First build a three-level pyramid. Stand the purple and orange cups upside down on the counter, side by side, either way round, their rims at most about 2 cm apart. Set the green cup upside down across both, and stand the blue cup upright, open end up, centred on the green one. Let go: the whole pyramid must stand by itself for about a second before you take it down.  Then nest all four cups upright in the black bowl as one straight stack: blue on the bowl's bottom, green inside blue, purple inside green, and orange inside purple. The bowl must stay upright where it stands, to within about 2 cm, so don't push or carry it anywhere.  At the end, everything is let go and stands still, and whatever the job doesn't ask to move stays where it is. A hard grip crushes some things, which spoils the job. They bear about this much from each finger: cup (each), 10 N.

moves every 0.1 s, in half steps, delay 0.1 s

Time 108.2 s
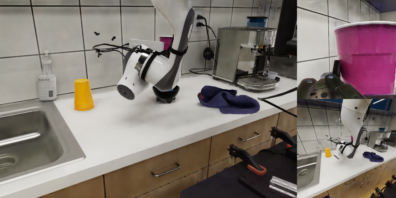C520 R526537505547471583587500451073e545464393

hold
R499504502
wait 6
R497512500
R497522498
R494540498
R492558497
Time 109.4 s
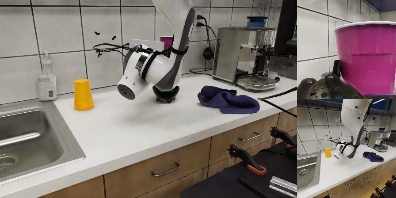C520 R526538505546471584587499451073e545464394

R486570505
R479576511
R478570518504502505500
R480564522504504505500
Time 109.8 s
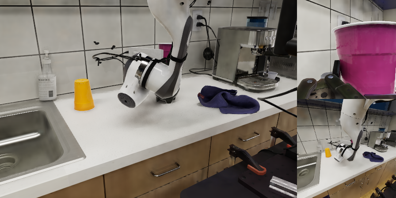C520 R525545504545471585588497453073e543469394

R488550519505504506500
R494538511504504505500
R501526498502504507500
R505518486502504507500
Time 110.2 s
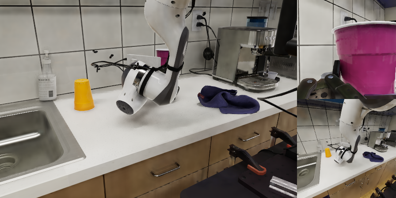C520 R523551506545471585588497453073e541475396

R505512481502504507500
R507510478504504505500
R509508479504506505500
R510506480504506505500
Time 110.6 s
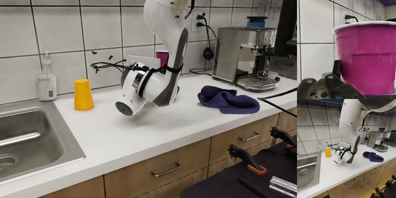C520 R522552505544472585588498453073e541475396

R509506482505506504514
R509504482505504504514
R508504481505504504511
R508504481505504504500
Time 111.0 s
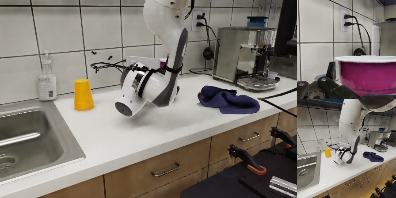C520 R522552505545472585588498453086e541475396

R504502475505504504500
R501502470505504504500
R495502461505506504500
R491502453503506502500
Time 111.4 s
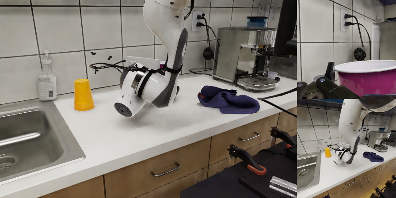C520 R521553503545472585588499453087e540475395

R492500455503504502500
R494500459
R502498468504504501500
R508498476504506501500
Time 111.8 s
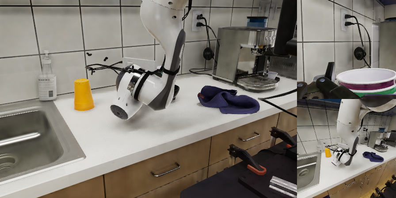C520 R519553500545472585588499453087e540475394

R511498483503506502500
R512498484503506502500
R509498485503506502500
R509498485503504502500
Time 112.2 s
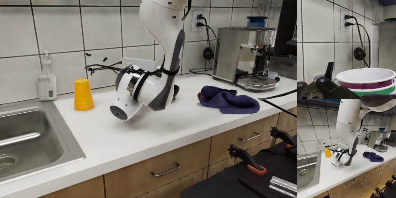C520 R519553499545472585588499453087e539475394

R505498486
R503498490
R502498494
hold
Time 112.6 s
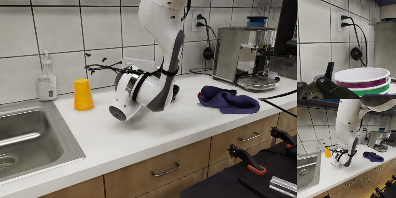C520 R520553497547472584587500451087e539475393

hold
R502500504
hold
hold
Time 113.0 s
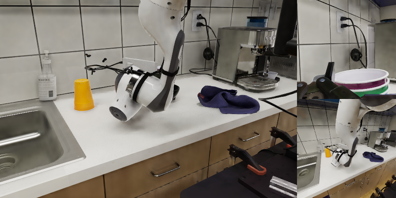C520 R520553497547471583587501451087e539475392

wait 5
R490498487
R482494474
R451492452490496503500
R425488437482492506500
R382482423467482513500
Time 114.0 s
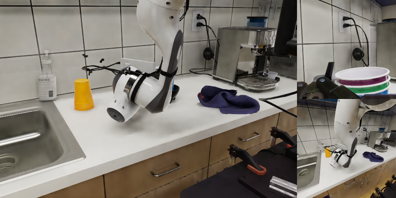C520 R516553494545472585588501453087e538474390

R350478419451474518500
R332480423439456516500
R326480428435440515500
R328490437440426509500
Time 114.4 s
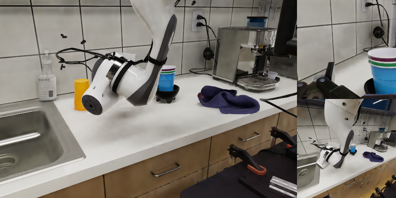C520 R492554482532496595595501468087e540466385

R331502444449418503500
R334520449460420496500
R336534453471426492500
R351538463479438491500
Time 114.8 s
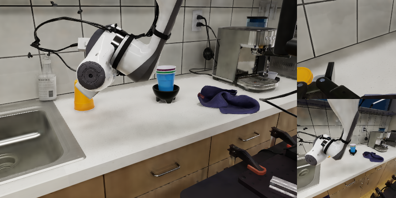C520 R464555472492522597600503507087e546454382

R361536470485450491500
R393528488491464493500
R421522504495476494500
R449516513499486494500
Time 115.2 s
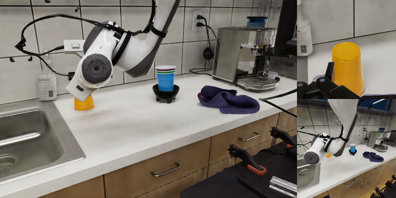C520 R447559465470530591595502530087e546455384

R466512517501490496500
R475506516501492496500
R478504516500494497500
R479502514
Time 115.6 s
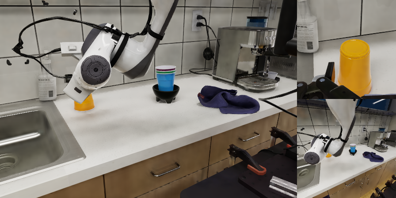C520 R444561465468531590594501533087e545457385

R481502515
R485502513
R490504510
R494504505
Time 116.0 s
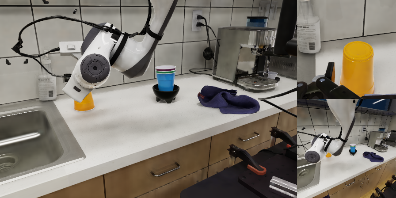C520 R442560467467531589594500535087e545458386

R496502499
R498500496
R501498496
R502496497
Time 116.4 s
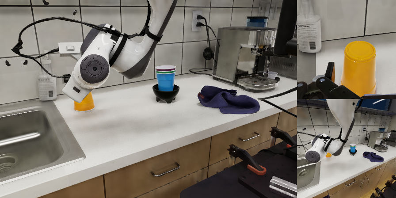C520 R441561467466532589594500535087e544459387

R503496500
R503496500
R503496500
R503496500
R503496500
R503496500
R500506503
R499516507
R496538515
R493558522
R486576535
R477586546
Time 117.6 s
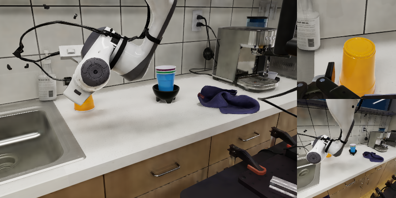C520 R442565469467532589593499536087e543462388

R470582561
R465576571
R463564573
R462552572
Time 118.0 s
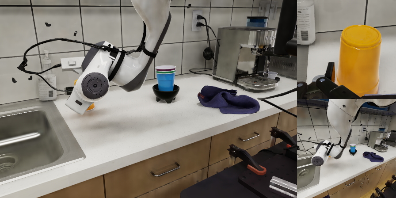C520 R440575476467532589594498535087e540471391

R467540555
R471528541
R478520526502498501486
R482516516502498501486
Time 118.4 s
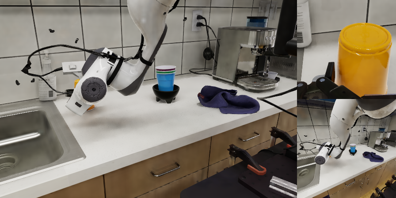C520 R437579483467531589594500535085e538480395

R487516510500498500489
R491518508
R492524507
R495530506
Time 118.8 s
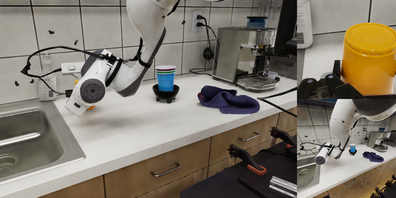C520 R435580484467531589594500535072e538482395

R495532506
R495532506
R494530505
R494526505
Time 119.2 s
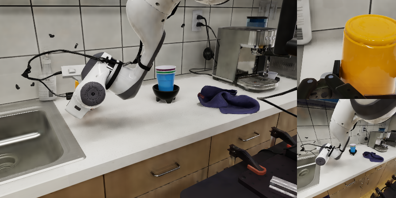C520 R435583484467531589594499535072e538484396

R494520505
R495516504
R496516505
R498516503
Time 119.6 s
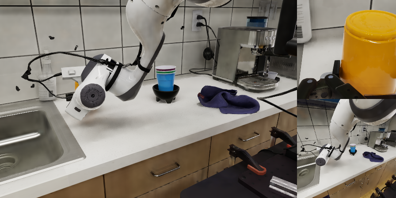C520 R435584485467531589594499535073e537485396

R498514503
R499514502
R500514500
R501512498
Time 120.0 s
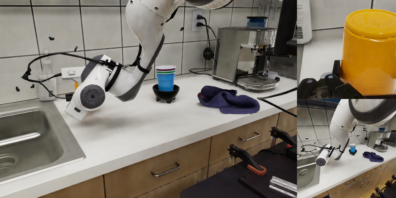C520 R434584485466530589594499535073e537486396

R502512497
R504512495
R504512495
R504510495
R504510495
R504510495
R504510495
R504510495
R504490495
R504470495
R512442497501508508500
R520414500502516517500
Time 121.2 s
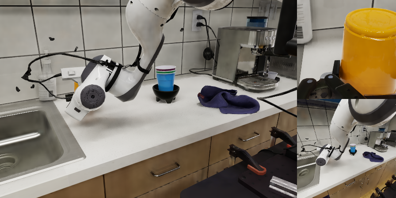C520 R434584486466530589593500536073e537486396

R558378507507536553500
R594350513510556584500
R627336510516564606500
R644332503520562617500
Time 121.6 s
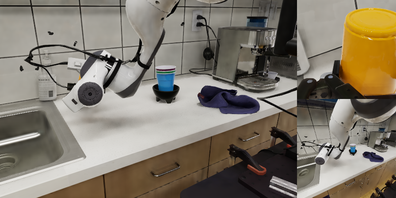C520 R439573490474521594594526521073e538482395

R654334501525556624500
R661336499529552626500
R664340501532546629500
R665344499536542629500
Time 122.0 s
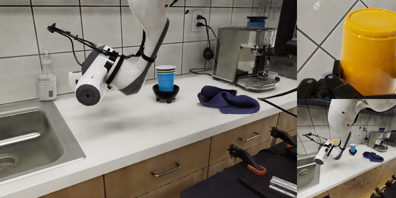C520 R457555494495499600564577503073e539473392

R667354501542538632500
R670362503545536631500
R672378507550534631500
R675390510556532630500
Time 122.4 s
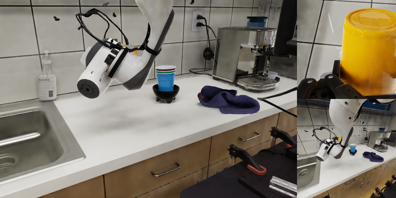C520 R480537498523483596494598518073e542467392

R675412512563532628500
R675430512570532625500
R670458516575532619500
R664480521580532615500
